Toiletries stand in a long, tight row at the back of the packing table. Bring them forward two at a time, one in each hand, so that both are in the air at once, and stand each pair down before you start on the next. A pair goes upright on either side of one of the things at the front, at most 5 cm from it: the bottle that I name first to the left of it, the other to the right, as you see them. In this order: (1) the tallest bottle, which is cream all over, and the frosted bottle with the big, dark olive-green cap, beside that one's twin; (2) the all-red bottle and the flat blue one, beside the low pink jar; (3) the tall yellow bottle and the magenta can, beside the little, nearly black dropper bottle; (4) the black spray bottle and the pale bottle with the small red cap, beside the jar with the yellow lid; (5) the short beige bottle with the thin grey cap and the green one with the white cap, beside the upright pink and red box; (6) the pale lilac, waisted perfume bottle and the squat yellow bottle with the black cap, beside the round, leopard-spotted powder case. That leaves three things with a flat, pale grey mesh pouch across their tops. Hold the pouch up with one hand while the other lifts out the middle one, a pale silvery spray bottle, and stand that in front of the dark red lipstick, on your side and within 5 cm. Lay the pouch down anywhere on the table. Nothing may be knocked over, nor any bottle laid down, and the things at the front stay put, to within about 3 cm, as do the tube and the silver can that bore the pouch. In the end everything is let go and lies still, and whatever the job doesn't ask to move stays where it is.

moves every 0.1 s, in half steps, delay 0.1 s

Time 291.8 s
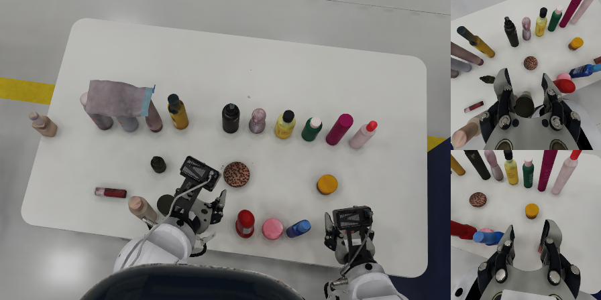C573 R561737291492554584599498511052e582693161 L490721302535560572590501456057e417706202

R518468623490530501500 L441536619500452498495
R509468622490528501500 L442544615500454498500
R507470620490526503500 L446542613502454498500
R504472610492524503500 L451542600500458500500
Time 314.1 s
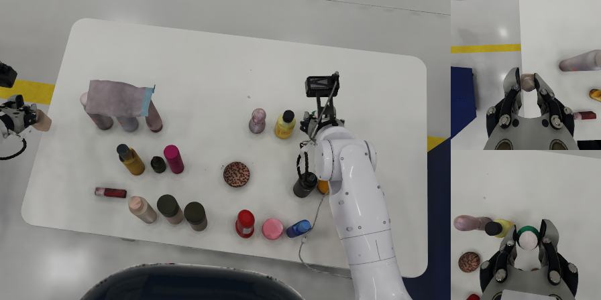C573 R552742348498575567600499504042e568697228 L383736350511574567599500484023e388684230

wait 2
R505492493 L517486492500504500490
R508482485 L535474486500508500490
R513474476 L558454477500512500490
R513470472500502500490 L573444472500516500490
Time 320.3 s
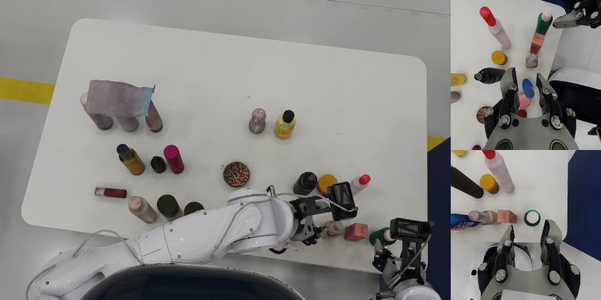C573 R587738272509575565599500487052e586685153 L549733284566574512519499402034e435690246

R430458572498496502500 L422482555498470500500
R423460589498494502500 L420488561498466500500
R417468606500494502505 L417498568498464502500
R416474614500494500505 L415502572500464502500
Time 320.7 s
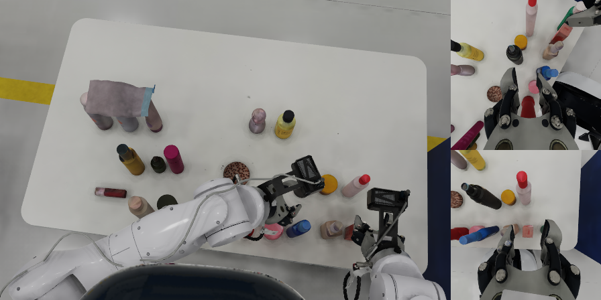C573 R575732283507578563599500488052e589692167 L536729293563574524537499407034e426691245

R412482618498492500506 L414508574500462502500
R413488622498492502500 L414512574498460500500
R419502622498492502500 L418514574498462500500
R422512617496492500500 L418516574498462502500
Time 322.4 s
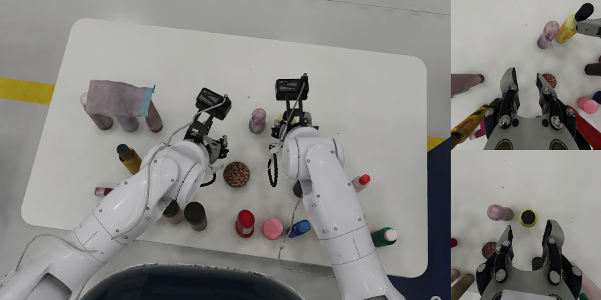C573 R536741342498581559600500504059e564696231 L493736332531576557588499453034e418692242

R498540522
R500550532
R500548532
R501538526
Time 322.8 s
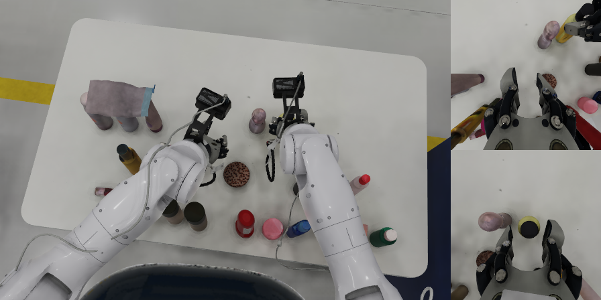C573 R535749347498581559600500505059e561695234 L493736332531576557588499453034e418692242

R502522516
R501512510
R503502506500500500460
R500496502500500500460
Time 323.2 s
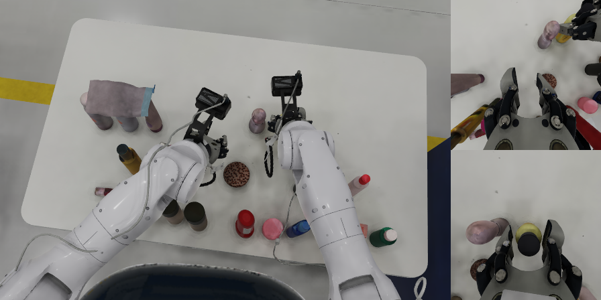C573 R535753350498581558600499505054e558693237 L493736332531576557588499453034e418692242

R502490500500500500460
R502484500500500500460
R504468502500500500460
R502454502500502500460
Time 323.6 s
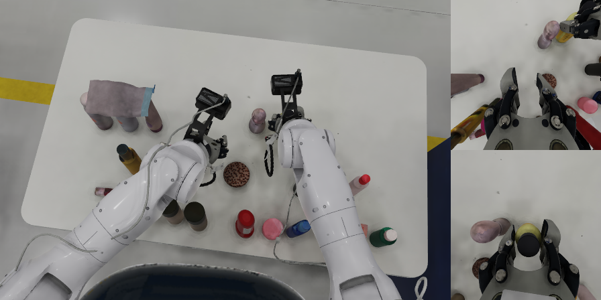C573 R535751350497581558600500505048e558692237 L493736332531576557588499453034e418692242

R502452504
R503456506
R504474504
R504488504
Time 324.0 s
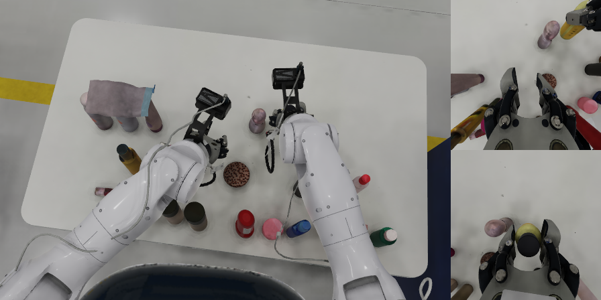C573 R535744350497582558600500505048e560692237 L493736332531576557588499453034e418692242

R504496502
R504496502
R504496502
R504496502
R504498502
hold
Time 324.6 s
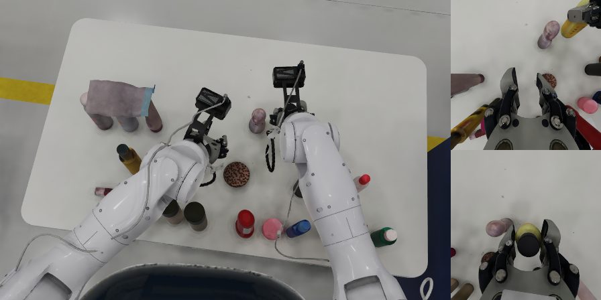C573 R535743350498581558600500504048e560692237 L493736332531576557588499453034e418692242

hold
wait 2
R511490487500492500490 L517500508
R521480472500486500490 L534500516
R535476456500484500490 L555498524502500500509
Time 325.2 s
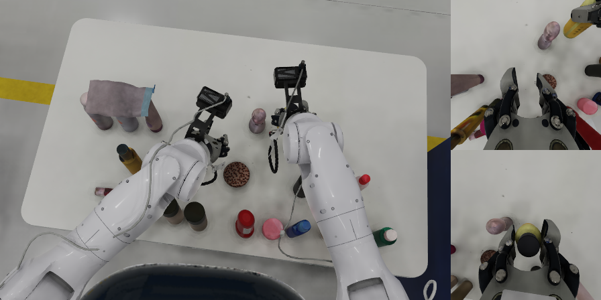C573 R536741349496581558600499508048e563693236 L495737333531576557589499454034e420692243

R538474447500480500490 L563500527502500500509
R542472445500478500490 L568500529500502500510
R542470445500480500490 L566500529500502502506
R537474452502482500490 L557498528
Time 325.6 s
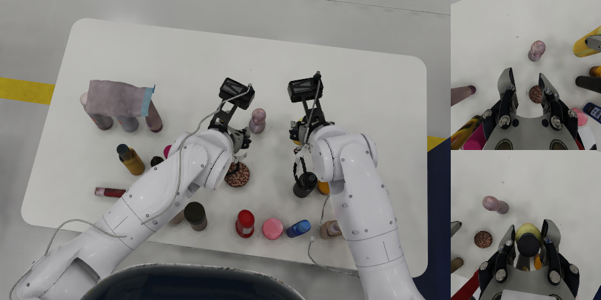C573 R544735339487581557598500522048e574695228 L507737339531576557589499454045e431689248

R532478458502484500490 L551498523
R517490474500492500490 L528500513
R507498491 L510500503
R496504496
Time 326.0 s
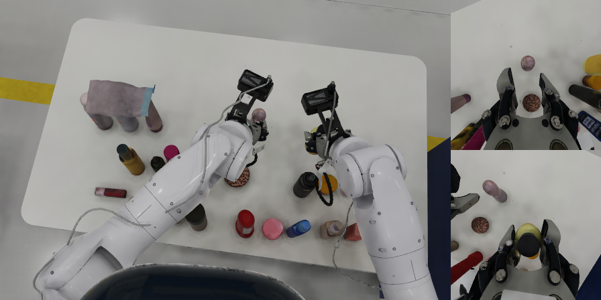C573 R549731333483581557595499530048e581695222 L515736342531576557589499454047e440685251

R498504498
R498504498
R498504498
R498504498
R498504498
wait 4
L507510509
L512520517
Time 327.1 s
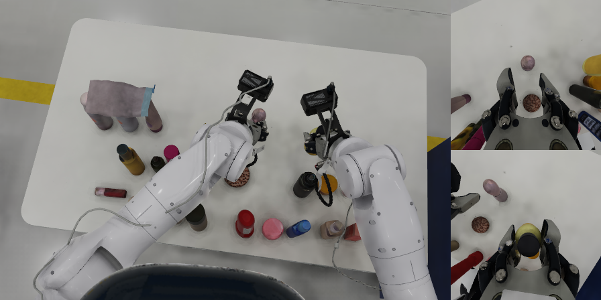C573 R549732332483581556595499530048e581695222 L515737343531576557588500453047e441685251

L515536528
L516546536
L511544531
L507538525
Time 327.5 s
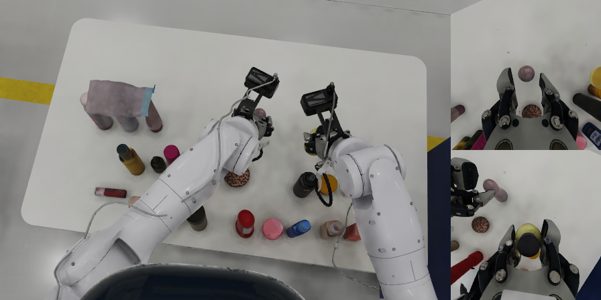C573 R549732332483581556595499530048e581695222 L519744348531575558588500452047e449681253

L504524518
L501514510
L498504504498498498460
L498498502500498498460
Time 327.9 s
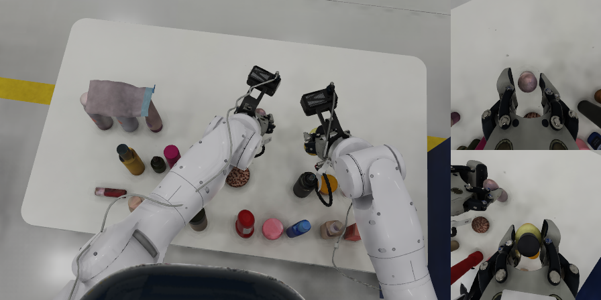C573 R549732332483581556595499530048e581695222 L520748351531576557588500453041e456675255

L498490500500498500464
L500484500500498500467
L502466502500500500467
L500456502500500500467
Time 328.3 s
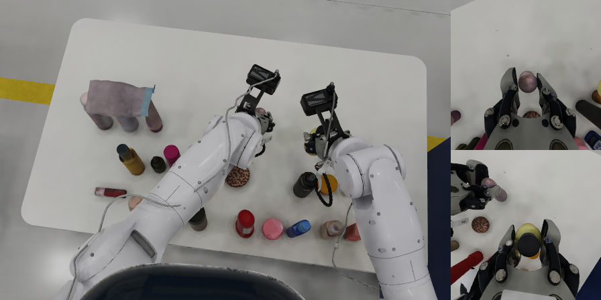C573 R549732332483581556595499530048e581695222 L520746351531576557589499454034e455676255

L500454504
L502460502
L500478500
L500492500
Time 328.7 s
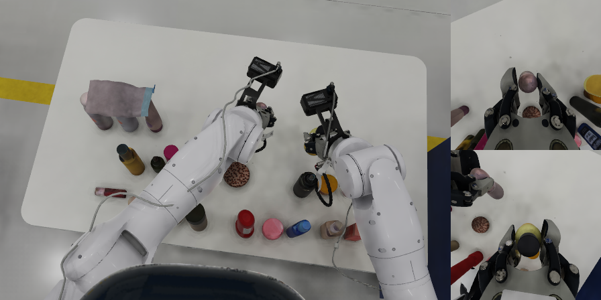C573 R549732332483581556595499530048e581695222 L520738351531576557589499454034e451677255

L498500500
Le495494507
hold
L498498504
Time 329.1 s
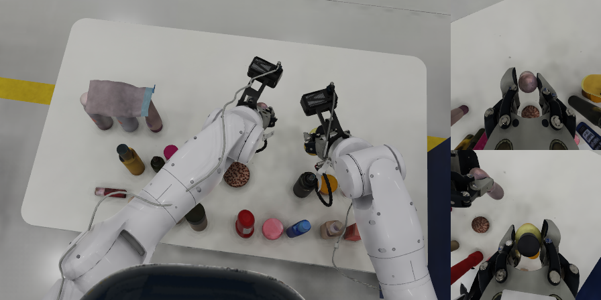C573 R549732332483581556595499530048e581695222 L520738351531576557589499454034e451677256

hold
hold
hold
hold
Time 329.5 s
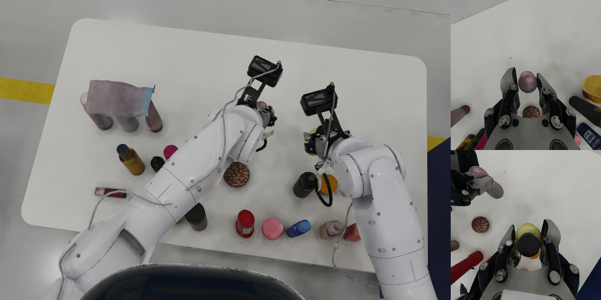C573 R549732332483581556595499530048e581695222 L520738351531576557589499454034e450676256

hold
hold
R483508492500494500490 L480502486
R464516484500490500490 L465502472500498500490
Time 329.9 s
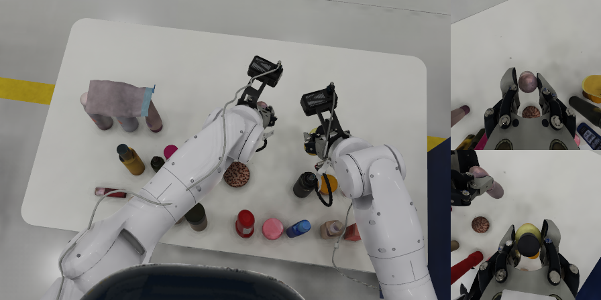C573 R548732332482581556595499531048e581696221 L519737351531576558589499454034e449677256

R445526472498486500490 L444508450500496500490
R434530469500484500490 L439508436
R430538464500482498490 L430512427500496500490
R425542460500480498490 L425512426
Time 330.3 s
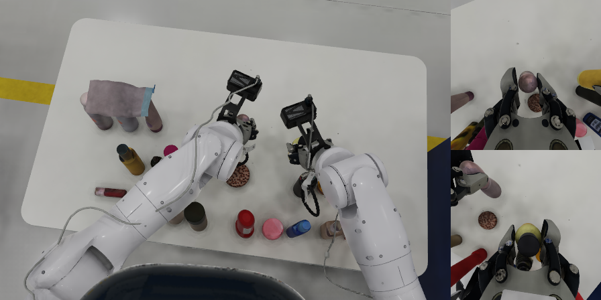C573 R538737327477581554592499540048e579697219 L507739342528576559590500457034e433686250

R427542460500482500490 L431514425500496500490
R431542461500482500490 L434518427
R446542466500486500490 L451522437500496498490
R457540471498490500490 L462528448
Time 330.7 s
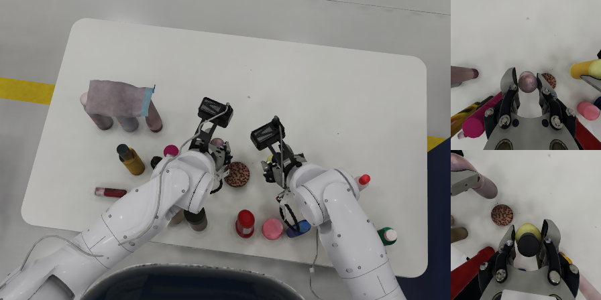C573 R524746320471581551586499551048e576700216 L493742328526576560592500460034e418693241

R478536482 L483526470
R493528493 L495524489
R504518500 L502516498
R502512500 L502512498
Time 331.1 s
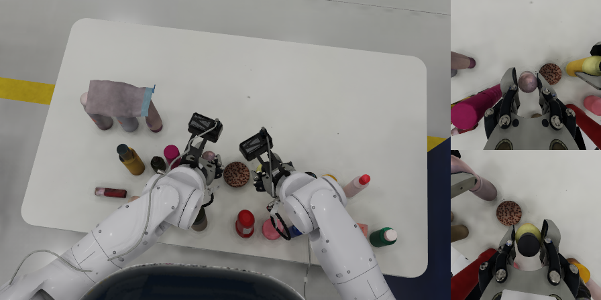C573 R520752317469581549584500554048e574701214 L489747323526576560592499461034e413695235

R500506500 L502506498
hold
hold
hold
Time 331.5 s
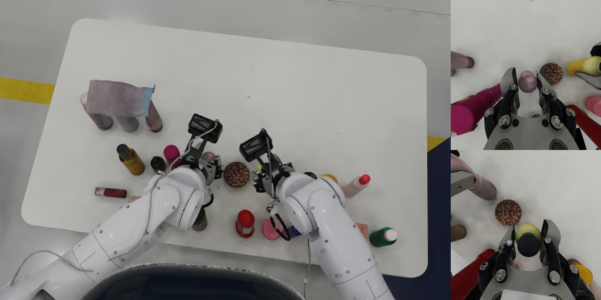C573 R520753316469581549584500554048e574701214 L489748323526576560592499461034e413695235

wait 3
R500498500500500500514 L500500500500498500515
R500498500500500500513 L500500500500498500515
R502492496500500500511 L497494494500500500513
R503486492 L495488491
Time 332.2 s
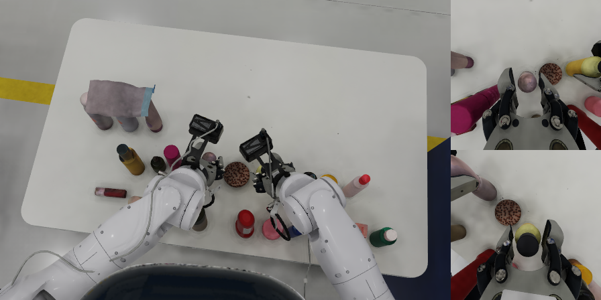C573 R520753316469581549584500554058e575701214 L490748323526576560592499461045e413696235

R510476485 L492476481
R516466478 L489468475
R521454474 L486456467
R523446469 L484450462
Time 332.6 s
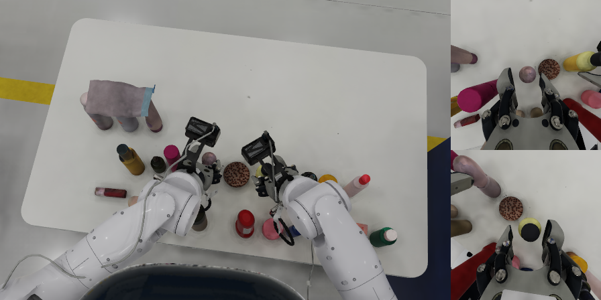C573 R521749314469581549584500554059e576701212 L488744320526576560592499461047e410695234

R506446479509488495500 L468442463500496500500
R483450490517476490500 L450440467502490498500
R454456505525464485494 L422442483504486498500
R434456517530458483494 L404450490504486498500
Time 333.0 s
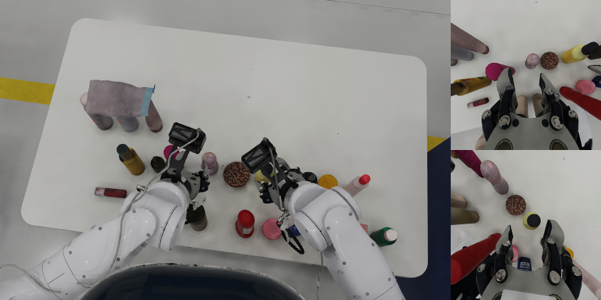C573 R521739309468580551579494561059e581700209 L481733313524576561593499464047e402693232

R413460528536456480489 L384460507504484500500
R399462533538456480493 L373466516504482500500e440480448
R386470539538456480489 L364476527506482499500e445480444
R380472545540458479493 L361486532506480497500
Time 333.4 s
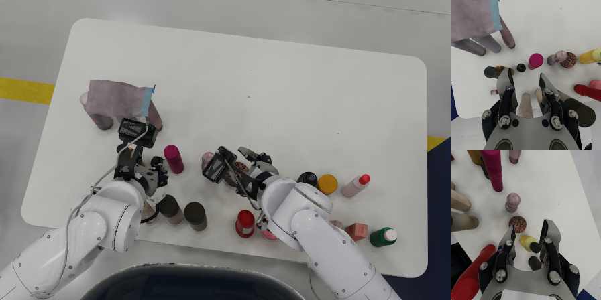C573 R502730315460570560552463577047e578698218 L457724315517573566597499476047e388688223

R377476548542460479489 L357498538504480500500
R377478548542462479492 L358506542504480500500
R380484547540468479495 L360518546506482499500
R384486547540472479500 L364524545506484499500
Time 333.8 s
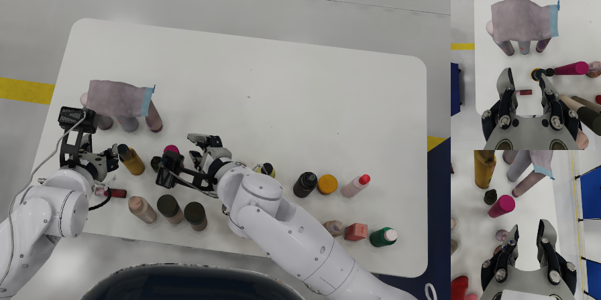C573 R477725325452557567523435572035e568695231 L430724323510570571599498487047e379683214

R396490542536476482500 L374530542504484502500
R406494539534478484500 L386528539504484502500
R429498532529484489500 L413524530502488500500
R444502524523488491500 L432520524502490500500
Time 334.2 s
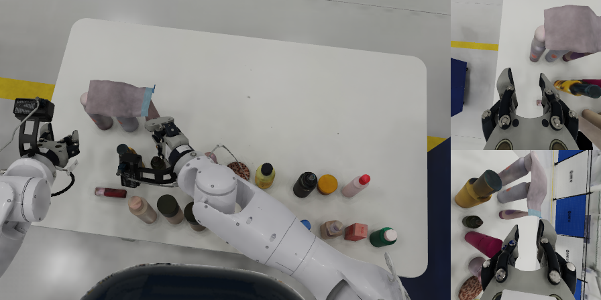C573 R457723333446544571504416555035e556690241 L407729331503567574600499497047e377681211

R473504515513496494500 L465510514e508508501
R492502505 L489504505
R502500502
hold
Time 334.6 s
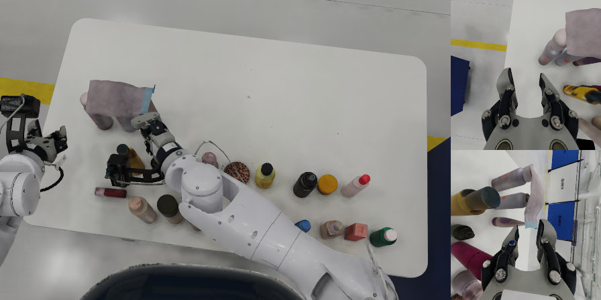C573 R451723335444540573499412548035e550687243 L401730334501566575600499500047e378682212

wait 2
R499506512
R496514521498498500500
R484522534
R475524543
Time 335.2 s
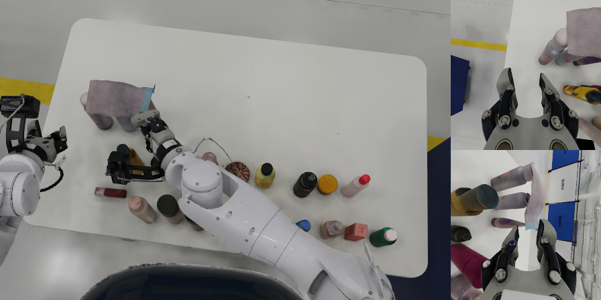C573 R450725337444540572499412548035e547686244 L401731334501567575600499500047e378682212

R472520539
R477518533
R486512522
R493508513
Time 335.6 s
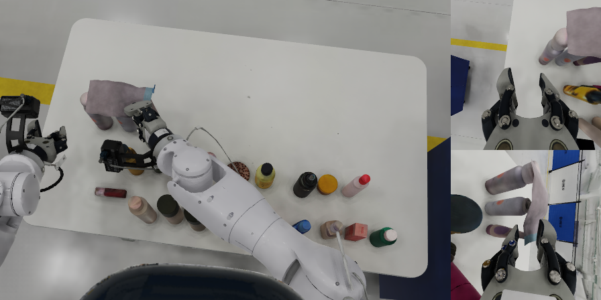C573 R445729344444540572499413548035e537682247 L401731334501567574600499500047e378682212

R499498508
R501490506
R499480506500500500475
R501472508500502500475
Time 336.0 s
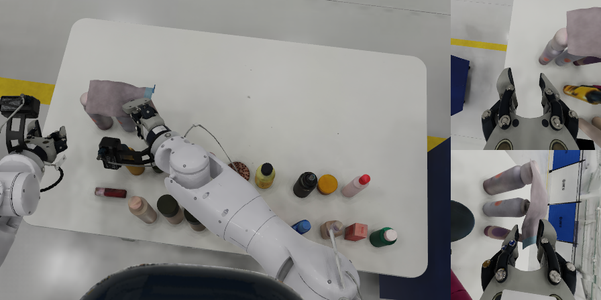C573 R445728345444541572499412548030e535680247 L401731334501567574600499500047e378682212

R501458510500502500475
R501448508500500502488
R501446506500500502491
R501452506500500502492
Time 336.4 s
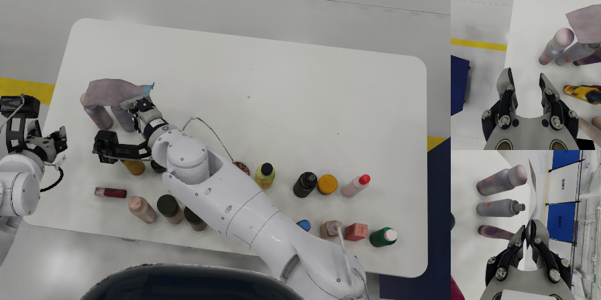C573 R445721347444541572499413548009e537679249 L401731334501567574600499500047e378682212

R500468504500500502492
R502480502
R502492502
R500496502
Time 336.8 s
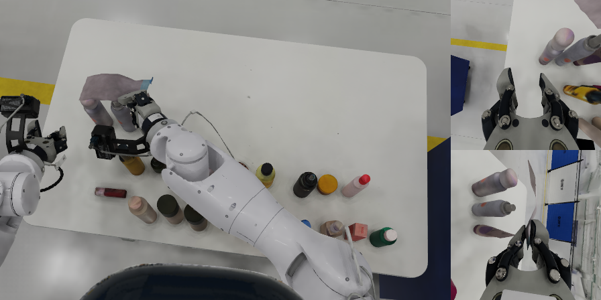C573 R445715347444540572499412548008e539678250 L401731334501567574600499500047e378682212

hold
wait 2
R524498501498504500493 L521498504
R549496503498508500493 L539498510
R583494505498512502493 L568496517
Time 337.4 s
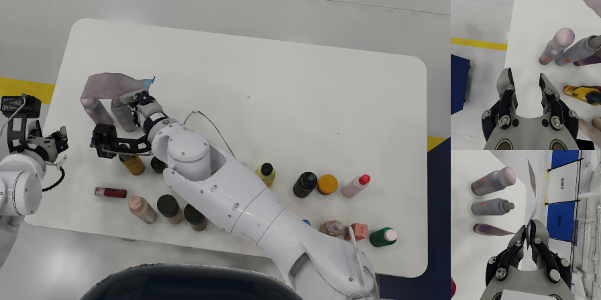C573 R447714347445541573500413549008e542679249 L402731334500567574600499501047e379683213

R601494503496514502493 L581496519
R619494505496516502493 L593494522500504500506
R623490504496518502493 L595494524500504500506
R621490503496518502493 L591494524500502498506
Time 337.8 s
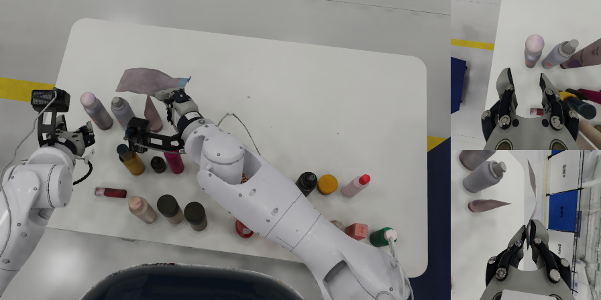C573 R468713349453542578506414550008e556684247 L417731338500567574600500501050e385687219

R613490504498516502493 L585498523
R591494502498512500493 L571498522
R573496502496510500493 L559500520
R534496498 L531500511
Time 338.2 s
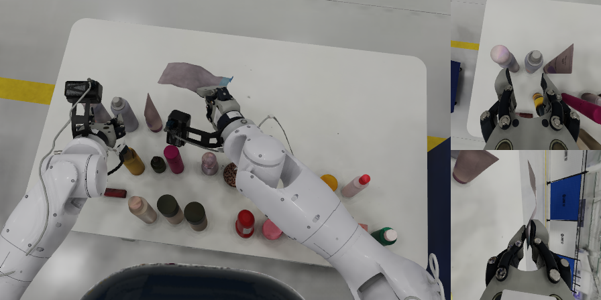C573 R489711350461543581512415551008e569686242 L432731342501567574600499500054e393690227

R514500498 L513500505
R500502498
hold
hold
